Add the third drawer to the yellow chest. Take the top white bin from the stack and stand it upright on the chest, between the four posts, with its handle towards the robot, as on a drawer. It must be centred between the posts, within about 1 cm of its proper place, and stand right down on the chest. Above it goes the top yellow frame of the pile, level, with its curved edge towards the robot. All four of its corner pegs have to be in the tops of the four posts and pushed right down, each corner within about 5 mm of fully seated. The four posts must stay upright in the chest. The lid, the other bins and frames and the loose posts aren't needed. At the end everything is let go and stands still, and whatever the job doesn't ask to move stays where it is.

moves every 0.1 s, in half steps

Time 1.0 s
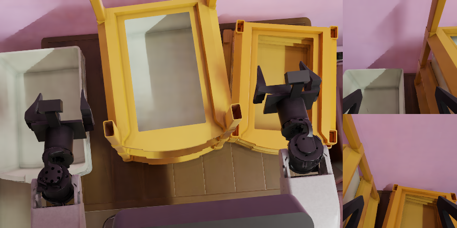C578 R557770336490535593599502510089e568761178 L439772322494538592600501507089e456760164

Le498500500
L500504500502506502500e490498497
L502508500504514504500e478498496
L504514500505522507500e466496495
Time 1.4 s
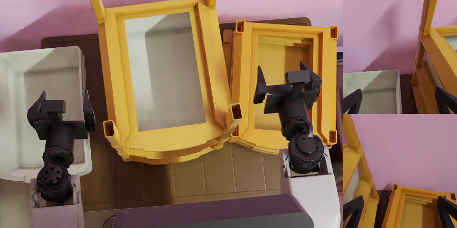C578 R557770336490535593599502510089e568761178 L441773322500536593600501499089e454760164

L500520498505526509500e454496494
L501524494505532513500e446494493
L501530488505538514500e438492494
L500536482504544516500e432488494
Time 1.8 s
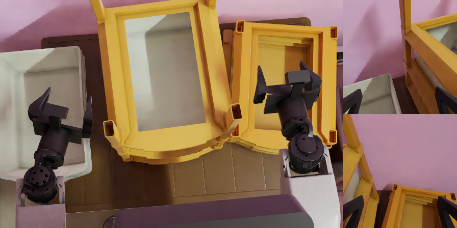C578 R557770336490535593599502510089e568761178 L443776322521532592596510475089e444759164

L499544470502548518500e426484493
L494550457498550520500e422482493
L489554447496552522500e422478495
L482558438494554524500e422476497
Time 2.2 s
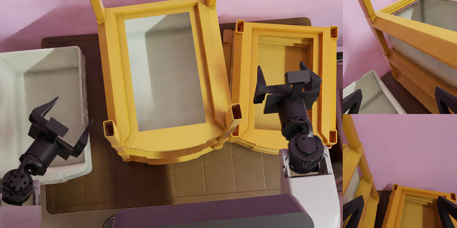C578 R557770336490535593599502510089e568761178 L444786313549537579578521441089e429756163

L473562429492556523500e422474501
L461562422490554523500e424472501
L451560419486552525500e427472503
L444556416484550525500e433472504
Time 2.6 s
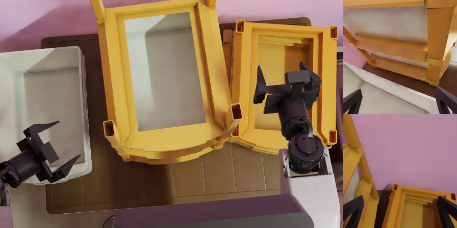C578 R557770336490535593599502510089e568761178 L437798298568552552546525415089e415751164

L439548420486546523500e439472504
L435540426486540521500e445472503
L438534432486534519500e453474504
L445526445489528515500e464480503
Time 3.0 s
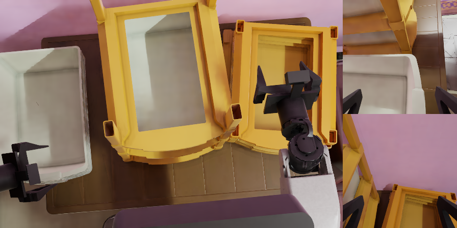C578 R557770336490535593599502510089e568761178 L426805284571565527517521404089e406746165

L456518460491520511500e474484502
L470510475493510507500e484490500
L487504489498504504500e494494497
L497502494
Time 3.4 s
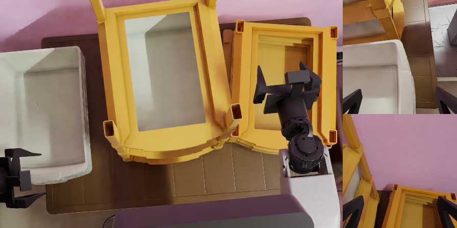C578 R557770336490535593599502510089e568761178 L422807280570569520509518402089e402745166

L499502494
L498500496
L498500496
L498500496
L498500496
L498502496
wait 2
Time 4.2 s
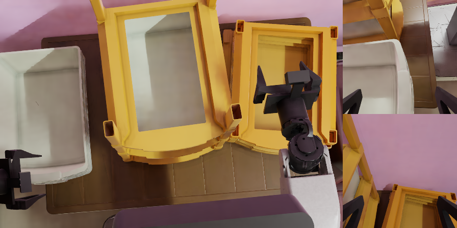C578 R557770336490535593599502510089e568761178 L422807280570569519509518402089e402744165

hold
L498520500500500500468
L498538498500500500468
L498544496500500500481
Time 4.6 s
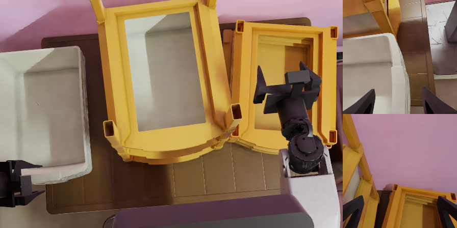C578 R557770336490535593599502510089e568761178 L421812277569570518508517402056e403745165

L504532498
L501522506500500500484
L499518508500500500482
L499516508502500500489
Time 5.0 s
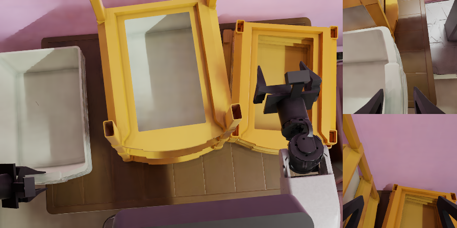C578 R557770336490535593599502510089e568761178 L421817277570570518508517402037e404746166

L500514504
L502514502
L502516502
L502514504
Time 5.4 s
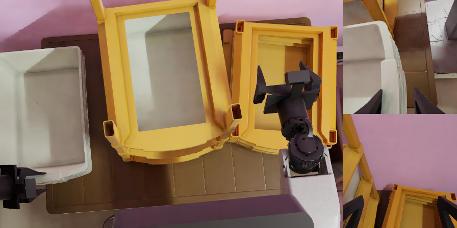C578 R557770336490535593599502510089e568761178 L421820277569570518508517402037e405747167

L502508504500500498463
L501500506500500498463
L502500504500500500477
L502502500498500500484
